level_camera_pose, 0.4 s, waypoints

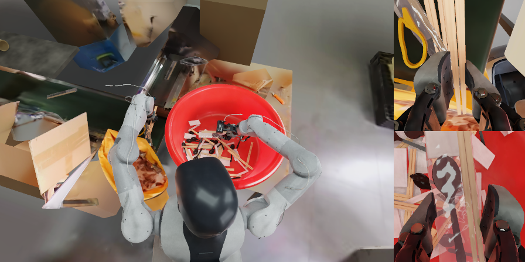R 139 1086 607, -65 73 23, 16 -16 97, 48. L -285 1100 701, -1 99 16, 99 3 -14, 11. Camera 1257, 0 87 50, 100 0 0
R535772402435573523516484597048 L429775425499599516599503486011

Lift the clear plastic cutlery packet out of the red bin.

R533766393433572519510483598004 L428788426499599516599503486000
